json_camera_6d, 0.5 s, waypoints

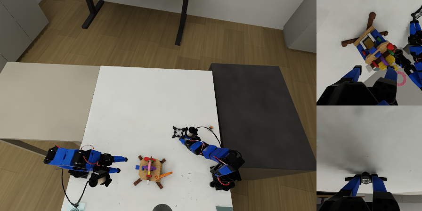R 124 167 832, -46 -17 87, -79 53 -31, 21. L -149 235 641, 71 42 56, 57 -81 -11, 45. Camera 824, 2 -47 -88
{"right": {"position": [0.124, 0.167, 0.832], "rotation": [0.413, 0.828, 0.379, -0.785, 0.535, -0.312], "gripper": 0.021}, "left": {"position": [-0.149, 0.235, 0.641], "rotation": [-0.413, -0.400, 0.818, 0.569, -0.815, -0.111], "gripper": 0.045}}

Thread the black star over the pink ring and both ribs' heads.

{"right": {"position": [0.118, 0.168, 0.834], "rotation": [0.403, 0.837, 0.369, -0.792, 0.521, -0.317], "gripper": 0.012}, "left": {"position": [-0.149, 0.235, 0.641], "rotation": [-0.413, -0.399, 0.819, 0.568, -0.815, -0.111], "gripper": 0.046}}
